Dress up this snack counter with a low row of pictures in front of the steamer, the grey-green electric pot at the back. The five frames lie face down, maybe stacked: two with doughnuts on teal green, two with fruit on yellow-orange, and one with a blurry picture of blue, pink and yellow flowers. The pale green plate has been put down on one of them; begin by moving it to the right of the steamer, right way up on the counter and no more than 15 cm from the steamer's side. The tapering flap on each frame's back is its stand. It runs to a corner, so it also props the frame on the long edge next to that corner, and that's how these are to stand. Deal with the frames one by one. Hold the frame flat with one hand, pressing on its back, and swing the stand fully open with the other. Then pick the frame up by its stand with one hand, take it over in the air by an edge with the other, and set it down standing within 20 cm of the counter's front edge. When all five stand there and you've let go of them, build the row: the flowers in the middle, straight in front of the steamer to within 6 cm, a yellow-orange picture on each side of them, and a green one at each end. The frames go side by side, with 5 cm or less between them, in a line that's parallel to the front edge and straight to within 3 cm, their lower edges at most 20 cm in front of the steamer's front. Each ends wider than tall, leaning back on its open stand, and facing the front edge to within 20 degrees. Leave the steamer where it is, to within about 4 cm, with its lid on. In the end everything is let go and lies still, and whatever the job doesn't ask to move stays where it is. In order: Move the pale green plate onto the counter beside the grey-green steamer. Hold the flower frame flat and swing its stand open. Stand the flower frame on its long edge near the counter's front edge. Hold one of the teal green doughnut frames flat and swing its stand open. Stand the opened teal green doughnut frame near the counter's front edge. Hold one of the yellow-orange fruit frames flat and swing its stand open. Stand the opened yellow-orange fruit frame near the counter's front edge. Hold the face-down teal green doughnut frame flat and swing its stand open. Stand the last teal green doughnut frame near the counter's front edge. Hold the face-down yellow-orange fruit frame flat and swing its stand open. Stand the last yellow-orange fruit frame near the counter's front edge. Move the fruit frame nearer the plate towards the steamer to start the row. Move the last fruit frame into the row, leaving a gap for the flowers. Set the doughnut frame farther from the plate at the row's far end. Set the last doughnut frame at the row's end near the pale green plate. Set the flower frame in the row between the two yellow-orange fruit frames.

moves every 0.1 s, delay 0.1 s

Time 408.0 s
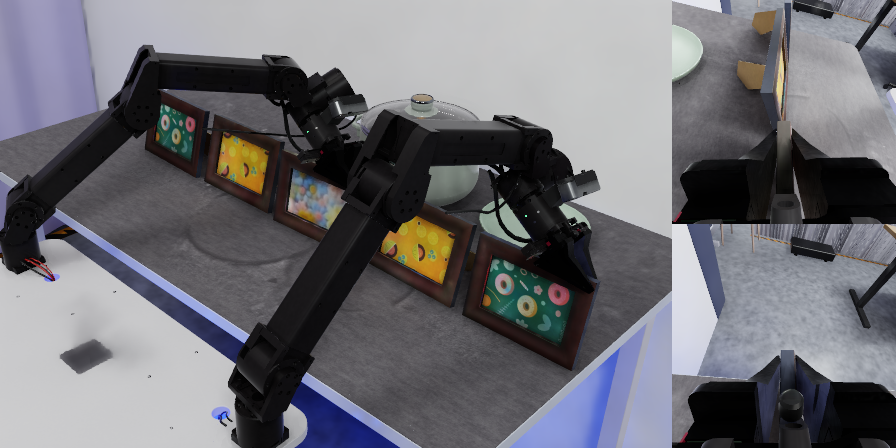C530 R584661482551556434430482431013 L507663559551557436433480429012

L503499501
L503499502
L502499502
hold
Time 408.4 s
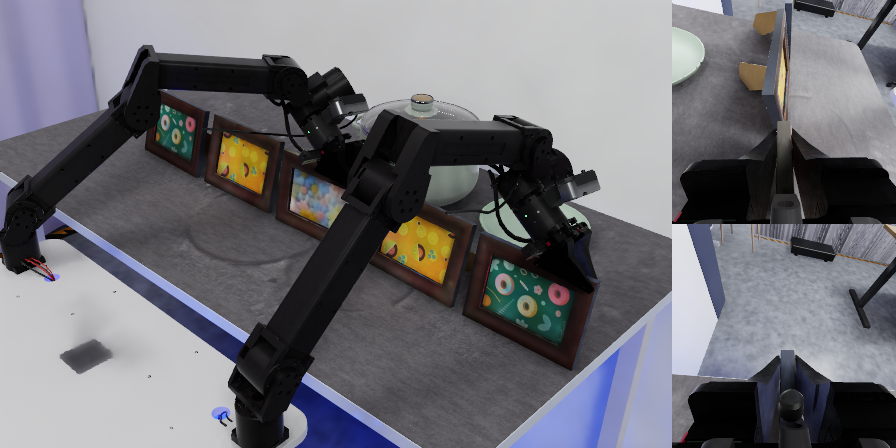C530 R584661482551556434430482431013 L508663559552557436432482429012

hold
hold
R500500500501500500540 L500500500500500500540
R500500500501500500540 L500500500500500500540
R498499498499500502540 L499501499499500500540
